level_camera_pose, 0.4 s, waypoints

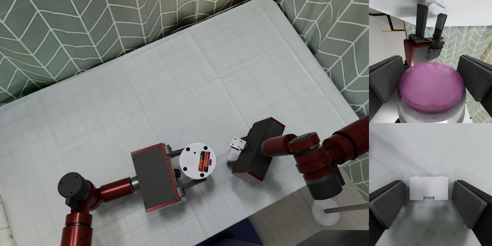R 149 838 198, -29 95 14, 45 0 89, 62. L 28 762 152, 95 -7 30, -30 0 95, 70. Camera 858, 0 95 32, 100 0 0
R537709299471595514545500589062 L507691288595493530470500595070

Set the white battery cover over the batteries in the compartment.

R537710299471594514545501589054 L507690288595493530470500595030
